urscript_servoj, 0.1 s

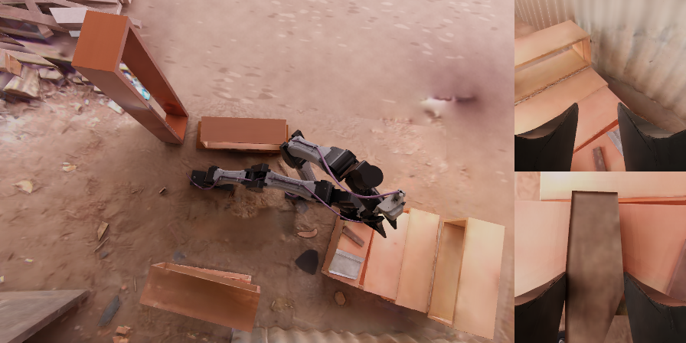R joints 84 139 136 -30 3 2, 82 417 173, 15 83 -54, 98 -18 0, 54. L joints 52 55 99 -48 8 0, 164 405 495, 72 70 -6, 70 -72 1, 39. Camera 244 23 1340, -23 -3 -97, -14 99 0
servoj([1.4577, 2.4250, 2.3806, -0.5297, 0.0581, 0.0347]) # right
rq_move(96) # right
servoj([0.9067, 0.9526, 1.7365, -0.8429, 0.1334, -0.0019]) # left
rq_move(142) # left

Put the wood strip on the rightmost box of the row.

servoj([1.4561, 2.4229, 2.3846, -0.5356, 0.0561, 0.0339]) # right
rq_move(218) # right
rq_move(143) # left
